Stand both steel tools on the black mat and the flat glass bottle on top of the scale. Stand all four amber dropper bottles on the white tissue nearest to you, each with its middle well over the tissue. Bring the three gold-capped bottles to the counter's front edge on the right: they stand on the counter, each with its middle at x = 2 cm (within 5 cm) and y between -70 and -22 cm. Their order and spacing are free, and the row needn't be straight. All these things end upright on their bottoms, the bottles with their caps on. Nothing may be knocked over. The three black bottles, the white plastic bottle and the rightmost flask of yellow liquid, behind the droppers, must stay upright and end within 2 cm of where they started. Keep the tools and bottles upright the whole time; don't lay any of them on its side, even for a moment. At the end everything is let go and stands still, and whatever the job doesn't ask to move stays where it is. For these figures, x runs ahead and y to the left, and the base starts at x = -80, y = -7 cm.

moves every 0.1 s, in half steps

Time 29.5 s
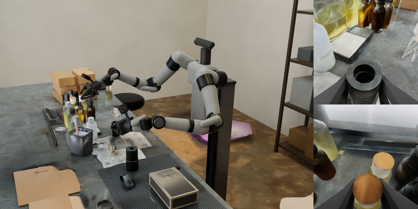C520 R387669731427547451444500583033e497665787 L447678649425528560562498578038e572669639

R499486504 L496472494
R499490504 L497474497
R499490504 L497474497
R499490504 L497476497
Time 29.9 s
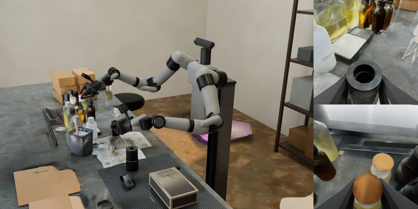C520 R387669732427547451444500583033e497665787 L447677649425527560562499578038e572669639

R499490504 L497478497
R499492502 L498486499
R500494500 L500492500
hold
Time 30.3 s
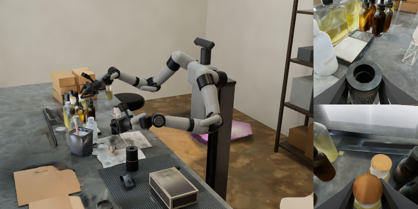C520 R387668732427546451444500583033e497665787 L447675649424526560562500578038e572668639

hold
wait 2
R510492513 L510490480500498500490
R519486527 L521480459500494500490
R535484553500504500490 L540478421500484500490
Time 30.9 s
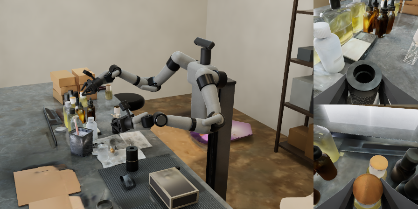C520 R390664735426545450444500583033e498666790 L449671642422525557559501581038e575667637

R548492569501506498490 L555486401501476498490
R560506587501510496490 L565504382500466496490
R567512596501512496490 L569512375500464494490
R572518600503512497490 L573514376502466494490
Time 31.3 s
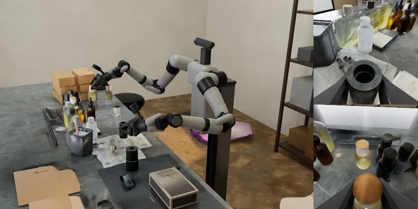C520 R401660752423544454449501586033e507673799 L462668618411525538539501592038e586667636

R574524596503510497490 L575514377501466496490
R574528594501512496490 L579516379501464496490
R578530591500512496490 L582522380502464494490
R574534579500512496490 L588530382502462494490
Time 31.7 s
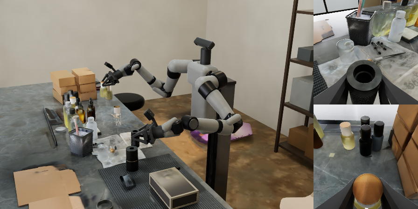C520 R416661772419544462458499591033e520681806 L477668594404525515515501599038e595670638

R566540572500512496490 L591532386501462496490e531530525
R547552545500508496490e565524522 L578544406503468497490e522532526
R531558530500506496490e558516521 L563556424503474497490
R516554513 L535562460503486497490
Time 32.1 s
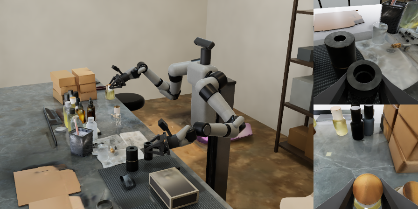C520 R424669780418545465462501592033e531686809 L491675577404526496496500600038e600674642

R506538511 L519550480500492500490
R500524504 L504532495
R499522504 L501528498
R499516502 L501518496
